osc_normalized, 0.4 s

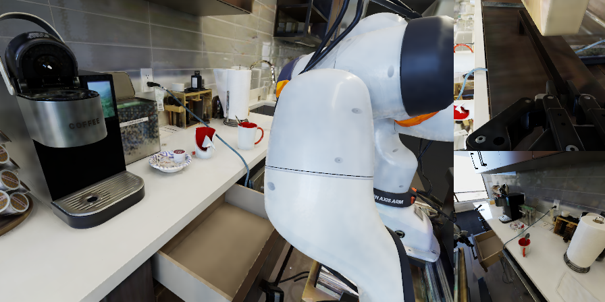R 152 301 82, 40 -87 -27, -11 25 -96, 17. Camera 72 659 590, 49 -77 -40, -83 -56 6

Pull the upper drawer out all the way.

[0.051, -0.001, 0.005, 0.002, 0.001, -0.002, 0.00]
